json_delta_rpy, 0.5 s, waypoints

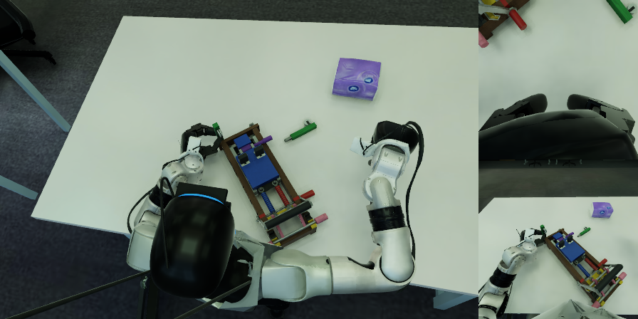R 314 -290 142, 0 29 -96, 100 -2 -1, 22, tips -28 71 128, -28 101 123, -56 44 53. L 362 110 65, 64 -73 -24, 75 67 -1, 13, tips 21 73 121, 27 97 122, 53 40 49. Camera -98 -164 902, 42 21 -88, 20 -97 -14

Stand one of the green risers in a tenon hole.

{"right": {"rotation": {"roll": 0.1, "pitch": 0.0, "yaw": 0.0}, "grip": 0.30, "thumb": {"thumb_x": 0.1, "thumb_y": 0.7, "thumb_z": -0.1}, "middle": {"middle_x": 0.0, "middle_y": 0.0, "middle_z": -0.1}}, "left": {"position": {"x": -0.8, "y": -0.6, "z": -2.0}, "rotation": {"roll": 0.3, "pitch": 0.7, "yaw": -0.2}, "grip": 0.30, "thumb": {"thumb_x": 1.2, "thumb_y": -3.9, "thumb_z": 1.0}, "index": {"index_x": 0.9, "index_y": 2.8, "index_z": 0.8}}}
